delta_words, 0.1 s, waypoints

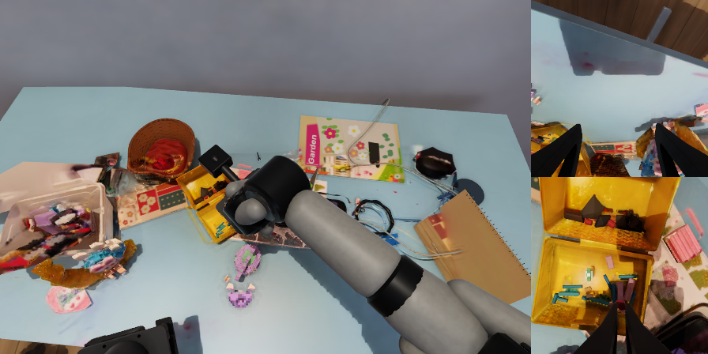R -42 535 241, -25 91 33, 70 -6 71, 6. L -166 497 6, -9 94 33, -96 0 -27, 58. Camera 597, 1 87 49, 100 -1 0

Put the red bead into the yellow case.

R left 40 up 11 near 28 tipnear 5 close 4 L right 0 cw 1 open 1
